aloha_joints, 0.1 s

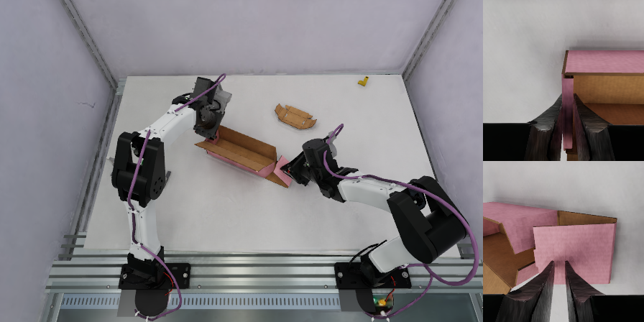R joints 31 86 36 9 3 70, 316 -84 57, 67 35 -66, -36 -63 -69, 10. L joints -19 117 91 -37 1 8, 443 157 60, 42 -17 -89, -44 -90 -3, 9. Camera -167 21 946, 50 4 -87, 0 -100 -4
[-0.328, 2.051, 1.596, -0.646, 0.020, 0.139, 0.10, 0.549, 1.506, 0.635, 0.160, 0.048, 1.215, 0.12]

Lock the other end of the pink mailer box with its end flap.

[-0.348, 2.054, 1.600, -0.669, 0.047, 0.133, 0.00, 0.561, 1.480, 0.651, 0.140, 0.054, 1.217, 0.12]
